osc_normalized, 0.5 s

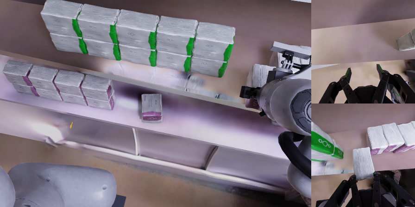R 330 -132 395, 59 0 -81, 0 -100 0, 51. L 347 658 404, 48 0 -88, 2 -100 1, 88. Camera -120 53 1046, 49 10 -87, 21 -98 0

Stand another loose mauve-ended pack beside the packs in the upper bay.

[0.195, -0.001, -0.016, 0.000, 0.000, 0.000, 0.77, 0.000, 0.000, 0.000, 0.000, 0.000, 0.000, -1.00]
